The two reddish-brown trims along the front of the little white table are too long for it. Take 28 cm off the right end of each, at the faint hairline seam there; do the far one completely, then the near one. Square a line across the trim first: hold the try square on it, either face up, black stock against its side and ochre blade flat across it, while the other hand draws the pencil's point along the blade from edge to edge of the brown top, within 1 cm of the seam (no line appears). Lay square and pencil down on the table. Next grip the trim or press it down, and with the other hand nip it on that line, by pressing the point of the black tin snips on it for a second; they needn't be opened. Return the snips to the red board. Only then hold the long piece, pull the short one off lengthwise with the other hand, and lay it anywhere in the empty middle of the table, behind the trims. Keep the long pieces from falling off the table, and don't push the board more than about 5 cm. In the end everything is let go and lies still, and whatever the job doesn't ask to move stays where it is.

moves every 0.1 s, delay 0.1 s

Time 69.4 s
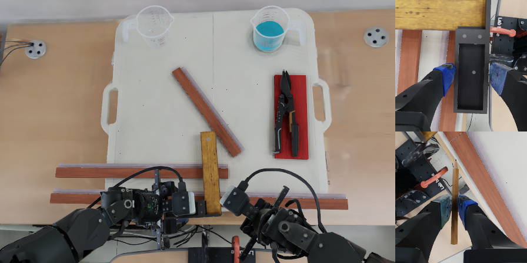C573 R513708261475595517557501582006e568642223 L477710266555583505510499401038e420635232

R518505521506500508495 L488498530501486499490
R520508520505500508495 L488500530501486499490
R518507525507500512495 L489500533501485498490
R521507523507501508495 L489499531501487499490
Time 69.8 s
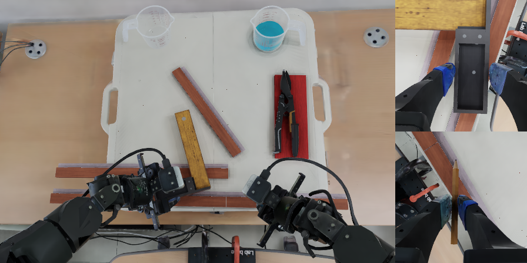C573 R520710270457586526555502583006e573638222 L470710279553583518533499406038e420634234

R521507523507501508495 L488499532501486499490e505500512
R519505528508500511495 L488500535501484498490e507501513
R520505527507501508495 L489500531502487499490
R519505527507501509495 L489500531501487499490
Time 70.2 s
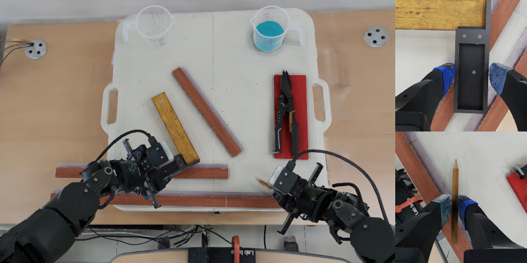C573 R528712277448579533555501584006e574637223 L465711289549583527549499413038e423635237

R514505528508500513495 L489500534501485498490
R516506525507501509495 L489499532501486499490
R508509514503501504495 L487500531501486499490
R499511507 L486500534501484499490
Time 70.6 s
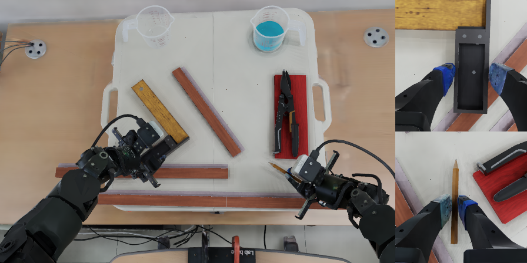C573 R535715286439568541555500583006e570639228 L460712301543583535564499423038e427637241

R495509503 L489498531502486499490
R496508503 L495505518501493499490
R497508504 L500513507
R496506503 L502514502
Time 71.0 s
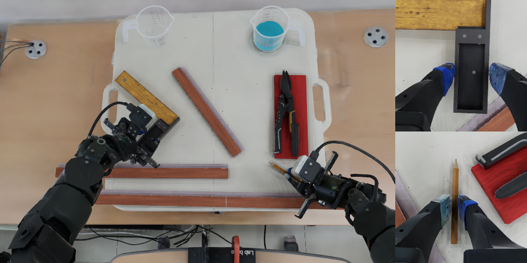C573 R535720286439568541555500583006e567641231 L456714309538583542575499434038e432638245

R495503503 L501511502
R496500504 L501506503
R496498504 L502503503
R496498503500499501515 L502500503501500499519
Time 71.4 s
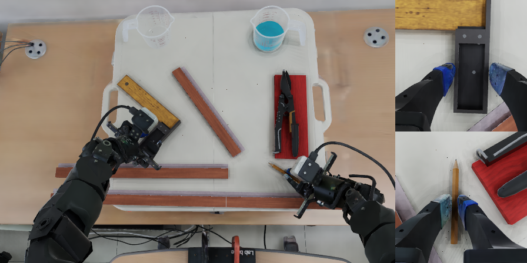C573 R535721286439568541555500583006e564642233 L456719309537583542575499434038e438639248

R496498503501499501515e501497506 L502498503501500499519
R497498503501500501511 L502498502501500500515
R499499502 L502499501
R500498502
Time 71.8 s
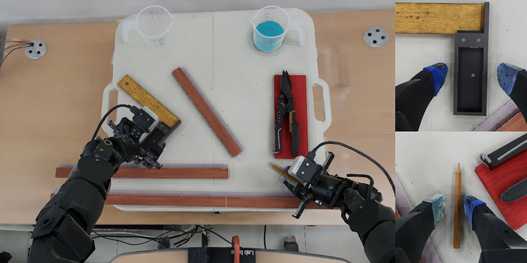C573 R533721286438568540554501584019e564642234 L457718310539582542575499434055e439639248

hold
hold
R501490500500503500500 L500488496500504501500
R501480500501506500500 L501476492500508503500
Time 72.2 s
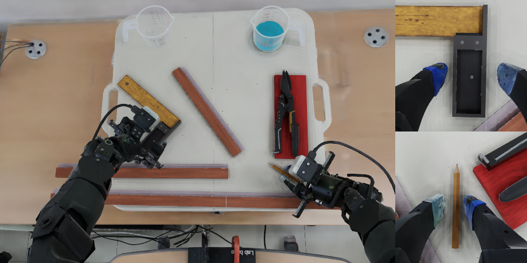C573 R534720287439567541556500583019e565641233 L458717310539582542574499433055e437639248

R501478499502512502540 L504471486501513504500
R500483497502516502540 L509475479501517504500
R498485499502518502540 L511485471500519505485
R498486501501518502523 L510495465499519506485e481488490
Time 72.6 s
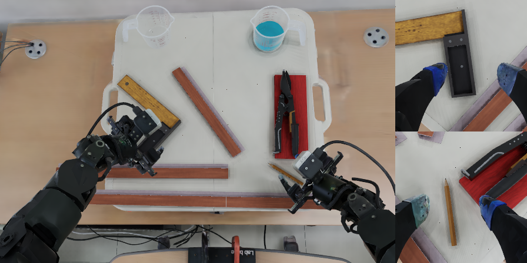C573 R534711290449564557573497569065e572639225 L459707303540585535558505419048e425634242

R499489504501518502511 L511500462499519506492
R500491506502518502500 L510501462500519506500
R499495508502518503500 L510501463500519506500
R496497510501518503500 L509502461499519506500
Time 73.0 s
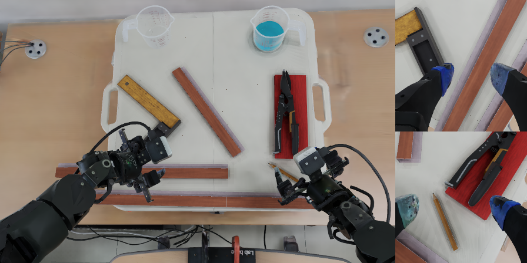C573 R536707294464562570587495550076e572639221 L462707290541588525537509408041e420631239

R495499513501518503500 L509501461499518506500
R496499515502518503500 L509501461499518506500
R497501514502518503500 L510500462499518506500e496501488
R498502513501517503500 L509500466499516506500e497503488
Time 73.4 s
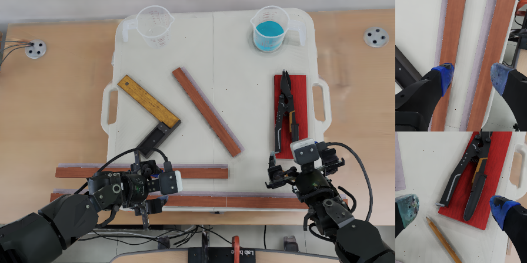C573 R536705300481558580597496526076e567643220 L466707275537592514511511401041e417629236

R498502508500512502500 L507500476499511503500
R499500511501513502500 L503505491500505501500
R501500515502516502500 L499510499
R498500511502511502500 L499509499
